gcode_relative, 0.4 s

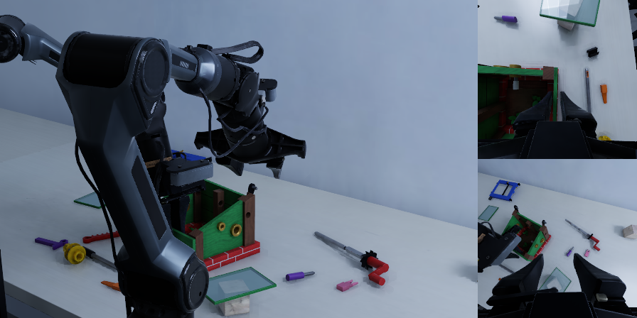R 297 -211 207, 62 25 -75, 38 -93 0, 56. L 272 -47 59, -6 -33 -94, -99 16 0, 17. Camera -577 -894 577, 73 61 -31, 64 -77 0

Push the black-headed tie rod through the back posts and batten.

T1 G91 G1 X-0.5 Y15.9 Z-1.4 A-0.4 B-0.4 C3.9 S56.3
T2 G91 G1 X2.1 Y7.4 Z14.2 A0.3 B0.2 C-0.1 S16.5
